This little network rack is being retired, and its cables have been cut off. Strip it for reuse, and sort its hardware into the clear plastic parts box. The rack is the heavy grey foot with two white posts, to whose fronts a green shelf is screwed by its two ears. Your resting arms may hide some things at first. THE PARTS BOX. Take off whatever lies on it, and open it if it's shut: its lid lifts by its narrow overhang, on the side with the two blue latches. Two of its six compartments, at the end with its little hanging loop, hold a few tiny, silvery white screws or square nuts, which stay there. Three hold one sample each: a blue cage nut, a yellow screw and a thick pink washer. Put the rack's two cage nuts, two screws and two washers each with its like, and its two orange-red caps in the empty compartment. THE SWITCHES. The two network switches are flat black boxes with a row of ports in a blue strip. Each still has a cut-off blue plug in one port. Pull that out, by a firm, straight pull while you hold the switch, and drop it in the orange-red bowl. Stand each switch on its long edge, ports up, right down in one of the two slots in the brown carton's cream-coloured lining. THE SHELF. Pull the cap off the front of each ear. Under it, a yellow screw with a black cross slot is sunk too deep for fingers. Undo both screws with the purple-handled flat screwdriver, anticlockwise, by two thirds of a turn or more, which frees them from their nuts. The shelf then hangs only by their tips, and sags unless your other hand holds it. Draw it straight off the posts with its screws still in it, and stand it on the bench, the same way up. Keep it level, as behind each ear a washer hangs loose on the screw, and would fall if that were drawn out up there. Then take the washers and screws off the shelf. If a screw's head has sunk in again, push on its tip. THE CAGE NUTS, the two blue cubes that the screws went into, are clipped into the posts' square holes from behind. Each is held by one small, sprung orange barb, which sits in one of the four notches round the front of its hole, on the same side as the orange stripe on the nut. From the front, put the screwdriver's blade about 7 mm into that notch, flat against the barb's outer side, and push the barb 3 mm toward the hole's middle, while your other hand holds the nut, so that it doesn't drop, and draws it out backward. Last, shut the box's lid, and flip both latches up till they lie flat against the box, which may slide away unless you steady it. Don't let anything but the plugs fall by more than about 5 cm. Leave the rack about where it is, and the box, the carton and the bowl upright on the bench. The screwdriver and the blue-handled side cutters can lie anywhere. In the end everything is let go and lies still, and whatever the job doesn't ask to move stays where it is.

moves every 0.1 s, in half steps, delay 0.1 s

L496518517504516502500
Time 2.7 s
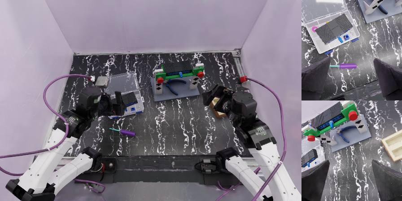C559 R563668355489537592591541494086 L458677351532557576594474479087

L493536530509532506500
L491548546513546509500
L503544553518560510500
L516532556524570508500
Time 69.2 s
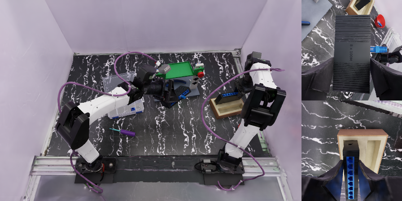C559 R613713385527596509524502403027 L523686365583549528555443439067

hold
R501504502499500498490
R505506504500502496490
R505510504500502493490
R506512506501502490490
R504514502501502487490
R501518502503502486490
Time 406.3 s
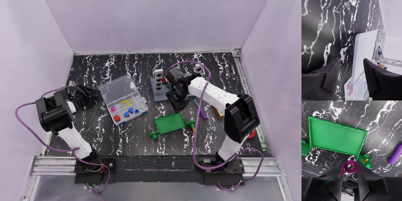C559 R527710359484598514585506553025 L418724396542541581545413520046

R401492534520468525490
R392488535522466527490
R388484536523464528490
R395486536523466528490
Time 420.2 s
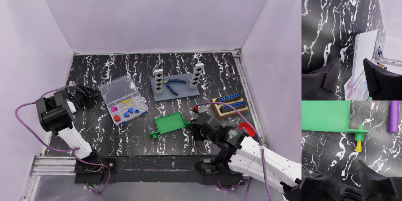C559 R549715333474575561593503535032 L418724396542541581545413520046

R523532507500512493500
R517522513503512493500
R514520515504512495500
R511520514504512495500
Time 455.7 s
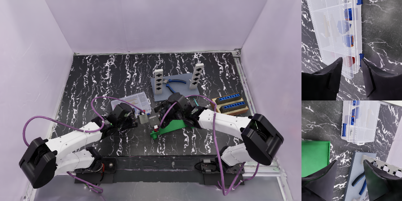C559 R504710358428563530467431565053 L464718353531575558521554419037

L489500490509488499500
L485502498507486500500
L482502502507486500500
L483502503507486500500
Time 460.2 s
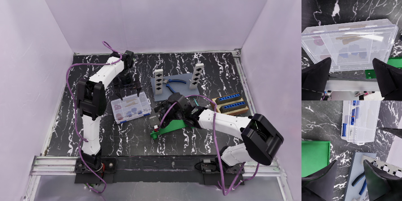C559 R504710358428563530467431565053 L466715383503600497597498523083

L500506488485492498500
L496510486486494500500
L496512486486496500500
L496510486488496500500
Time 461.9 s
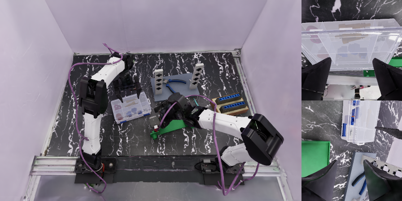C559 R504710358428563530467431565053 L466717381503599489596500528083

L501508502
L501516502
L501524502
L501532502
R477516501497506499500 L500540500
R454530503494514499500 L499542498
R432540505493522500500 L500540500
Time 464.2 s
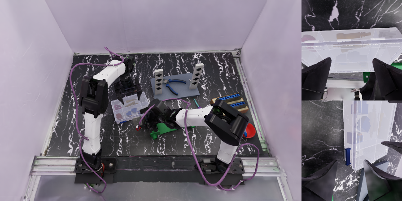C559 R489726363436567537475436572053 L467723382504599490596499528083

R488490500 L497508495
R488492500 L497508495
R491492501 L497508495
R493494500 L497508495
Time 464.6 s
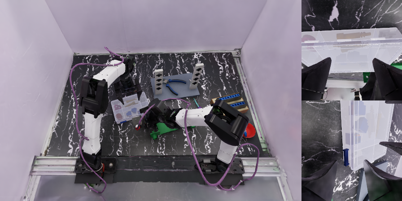C559 R489725363435566538476435573053 L467723382504599490596499528083

R496498498 L497508495
L497508495
L497510495
L497508495
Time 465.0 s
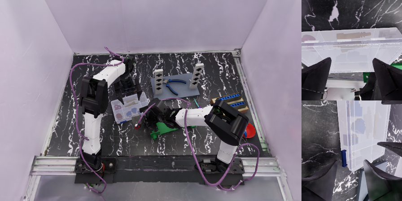C559 R488724363435565538478435573053 L467723382504599490596499528083

L497508495
R496502505 L497510495
R492502510 L497512495
R489500516 L497514495
R490496518 L497514495
R497490514 L497514495
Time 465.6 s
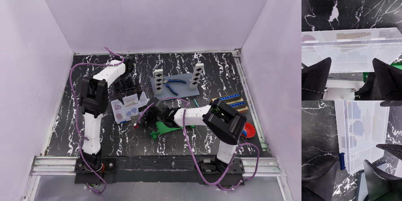C559 R486724365434565538478435573053 L467723382504599490596499528083

R503486508 L497514495
R504484507 L497514495
R504478507 L497514495
R503474508 L497514495
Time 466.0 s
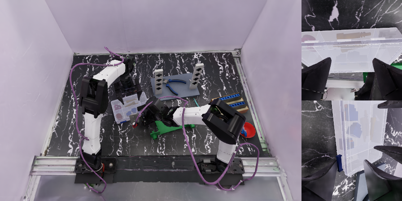C559 R485724365435566538478436573053 L467723382504599490596499528083

R501470509 L497514495
R501466509 L497514495
R501460509 L497514495
R501462509 L497514495
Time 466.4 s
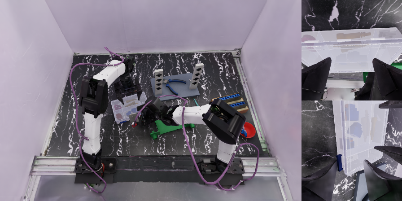C559 R485723365436568537476437574053 L467723382504599490596499528083

R501462509505498504500 L497514495
R501462509505498504500 L497514495
R501464509506498506500 L497514495
R501462509506498506500 L497514495
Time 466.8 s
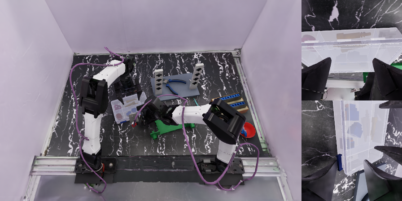C559 R485723365437568537476438574053 L467723382504599490596499528083

R501464509506498506500 L497514495
R501466509506498506500 L497514495
R500470512506498506500 L497514495
R499478513506500506500 L497514495
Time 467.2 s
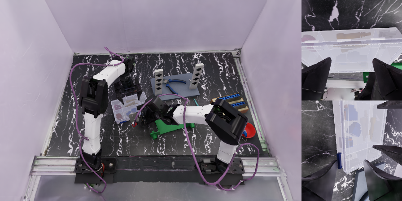C559 R486721365436568536476438574053 L467723382504599490596499528083

R498486511 L497514495
R496492509 L497514495
R498500504 L497514495
R503514498 L497514495
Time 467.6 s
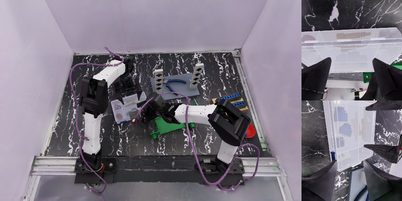C559 R485716367433564538478434572053 L467723382504599490596499528083

R507522493496500493500 L497514495
R507522493496500493500 L497514495
R507522493496500493500 L497514495
R507522493496500493500 L497514495
R506522491496500493500 L497514495
R506522491496500493500 L497514495
R505520492496500493500 L497514495
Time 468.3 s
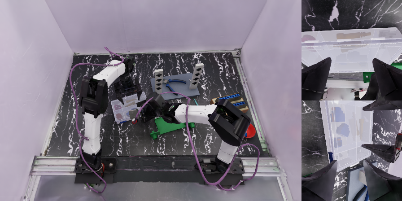C559 R485716367433563539479433571053 L467723382504599490596499528083

R506518494497500495500 L497514495
R504514495 L497514495
R502510496 L497514495
R502510496 L497514495
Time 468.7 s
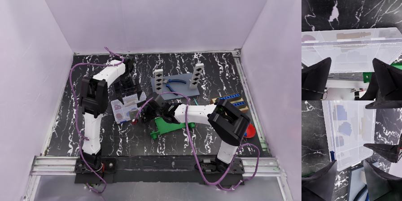C559 R485717367434565539478434572053 L467723382504599490596499528083

R503510498 L497514495
R503510498 L497514495
R503510498 L497514495
R503510498 L497514495
R503510498 L497514495
R503508498 L497514495
R503508498 L497514495
R503508498 L497514495
R502504485 L497514495
R503498472 L497514495
R476498458 L497514495
R450498447 L497514495
R450496451493498500500 L497514495
R430476468497500507500 L497514495
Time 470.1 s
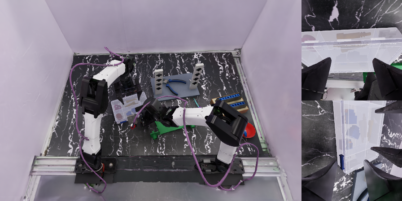C559 R483722361437569537473436572053 L467723382504599490596499528083

R416450487502504515500 L497514495
R411440495505506518500 L497514495
R404444483505504518500 L497514495
R407450476502504515500 L497514495
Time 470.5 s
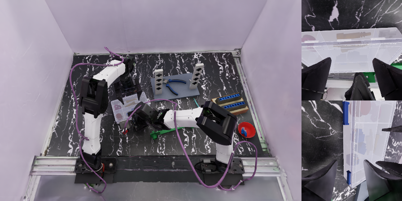C559 R474724357438570536471438573053 L467723382504599490596499528083

R413450482502504515500 L497514495
R419454485502506515500 L497514495
R434458490501506516500 L497514495
R442460494501506516500 L497514495
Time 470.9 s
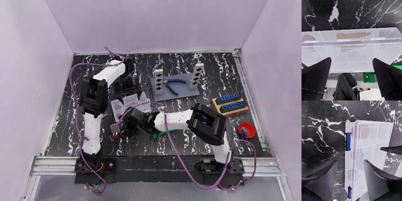C559 R464725353438570535471438572053 L467723382504599490596499528083

R447460495501504516500 L497514495
R454460498502504515500 L497514495
R460460500503504517500 L497514495
R465466501501502516500 L497514495
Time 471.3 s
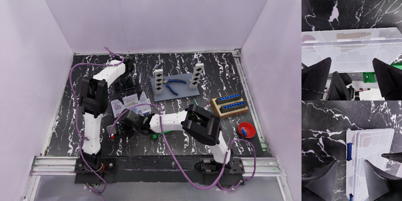C559 R461726352439570536471437572053 L467723382504599490596499528083

R467470500501502516500 L497514495
R467474500499502517500 L498514494
R467480500498500515500 L497514495
R468480499498500515500 L497514495
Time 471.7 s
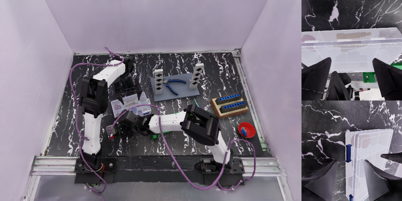C559 R460726353439569538473436572053 L467723382504599490596499528083

R470478498497500514500 L497514495
R473478498497500514500 L498514494
R475478497496500512500 L497514495
R475478497496500512500 L497514495
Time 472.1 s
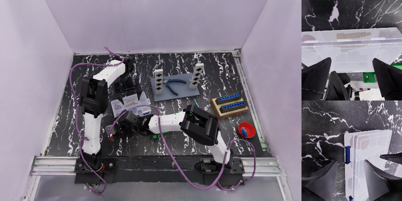C559 R459726353438568539474435571053 L467723382504599490596499528083

R476478496496498512500 L498514494
R476480496498498511500 L498514494
R481480496498498511500 L497514495
R483480496498498508500 L497514495
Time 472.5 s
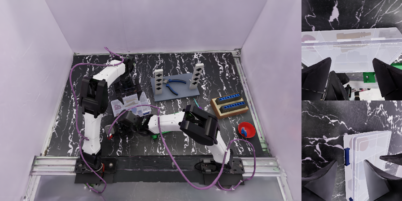C559 R458726353437568538475436572053 L467723382504599490596499528083

R487482499500498507500 L497514495
R490482499 L498514494
R495484503 L498514494
R498484504 L498514494
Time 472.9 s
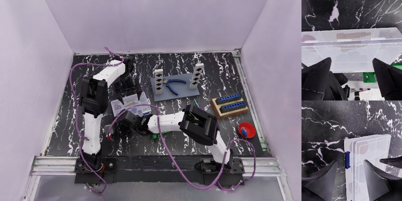C559 R456726352435567536476437573053 L467723382504599490596499528083

R498486504 L498514494
R498486504 L498514494
R500488504 L498514494
R499488503 L497514495
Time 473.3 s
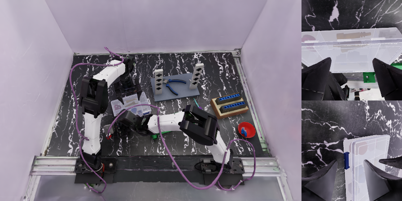C559 R456726352434566536476436573053 L467723382504599490596499528083

R501492502 L498514494
R501492502 L498514494
R501492502 L498514494
R501492502 L498514494
R501492502 L498514494
R501492502 L498514494
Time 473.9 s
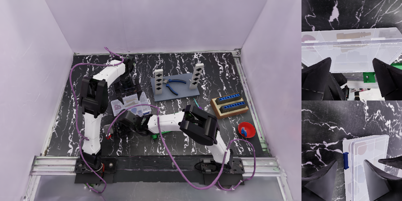C559 R456725352434566537476436573053 L467723382504599490596499528083

R500492500 L497514495
R500494500 L498514494
R500494500 L498514494
R500494500 L498514494
L497514495
L497514495
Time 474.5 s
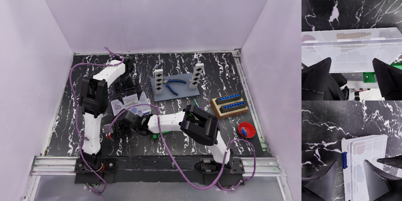C559 R456724352434565537477436573053 L467723382504599490596499528083

L498514494
R502504499 L498514494
R502504499 L498514494
R502504499 L498514494
R502504499 L497514495
R502504499 L498514494
R502504499 L498514494
R500504507 L498514494
R499504513 L498514494
R497502518 L497514495
R496500524 L497514495
R498496520 L498514494
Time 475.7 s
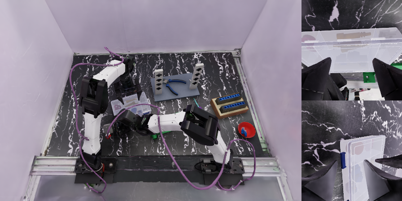C559 R455723353433565537477435572053 L467723382504599490596499528083

R502498515 L498514494
R505498516 L497514495
R505494518 L498514494
R505490518 L498514494
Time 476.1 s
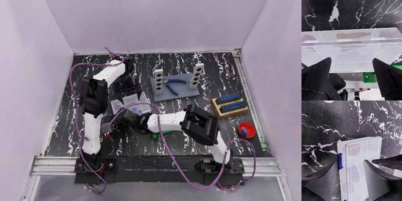C559 R454722353433565537476434572053 L467723382504599490596499528083

R502486522 L498514494
R504482521 L498514494
R503476519 L498514494
R503480519 L497514495
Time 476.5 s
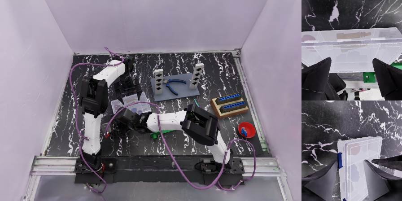C559 R454721353434566536474436572053 L467723382504599490596499528083

R504480521 L498514494
R504484521 L498514494
R505490518 L498514494
R506492517 L497514495
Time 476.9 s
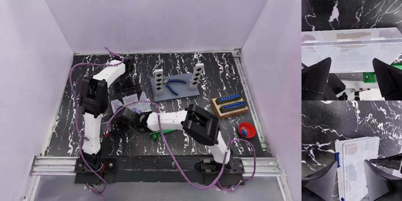C559 R454719353434566536475435572053 L467723382504599490596499528083

R506494517 L497514495
R505494516 L498514494
R503496508 L498514494
L498514494
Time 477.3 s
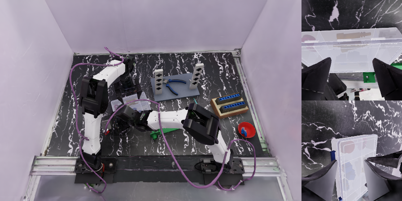C559 R455719356434565538477435572053 L467723382504599490596499528083

R498500494 L498514494
R498500494 L498514494
R498502497 L497514495
R498502497 L497514495
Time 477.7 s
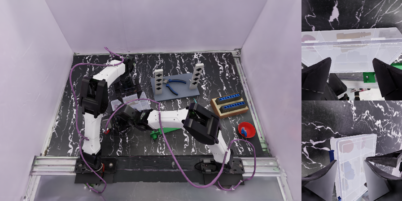C559 R455718356434565537477435573053 L467723382504599490596499528083

L498514494
L498514494
R503498486 L498514494
R507496477 L498514494
R509506473 L498514494
R512518474 L497514495
R510534475 L497514495
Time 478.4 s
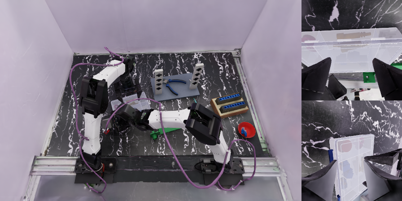C559 R455716355433565537477435572053 L467723382504599490596499528083

R506540484 L498514494
R504536491 L498514494
R501538494 L498514494
R502540496 L497514495
